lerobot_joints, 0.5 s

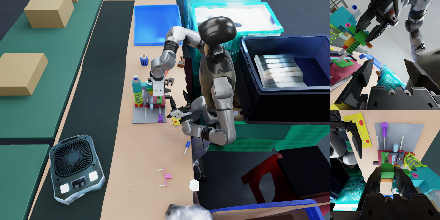R joints -131 -17 102 14 73 71 50, 255 2 159, 1 -12 -99, 100 -2 1, 28. L joints 0 49 -43 -12 -82 -14 -61, 163 29 152, 28 -84 46, -75 10 65, 69. Camera 260 737 948, -3 -61 -79, -100 5 0
{"right_j1.pos": -131.1, "right_j2.pos": -17.3, "right_j3.pos": 101.5, "right_j4.pos": 13.9, "right_j5.pos": 72.5, "right_j6.pos": 71.4, "right_j7.pos": 50.0, "right_grip.pos": 33, "left_j1.pos": -0.4, "left_j2.pos": 49.2, "left_j3.pos": -43.4, "left_j4.pos": -12.5, "left_j5.pos": -81.8, "left_j6.pos": -13.8, "left_j7.pos": -60.5, "left_grip.pos": 84}

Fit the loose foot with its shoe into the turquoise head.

{"right_j1.pos": -130.8, "right_j2.pos": -17.5, "right_j3.pos": 102.2, "right_j4.pos": 13.7, "right_j5.pos": 71.8, "right_j6.pos": 70.9, "right_j7.pos": 50.0, "right_grip.pos": 0, "left_j1.pos": -0.4, "left_j2.pos": 49.2, "left_j3.pos": -43.4, "left_j4.pos": -12.5, "left_j5.pos": -81.8, "left_j6.pos": -13.8, "left_j7.pos": -60.5, "left_grip.pos": 85}
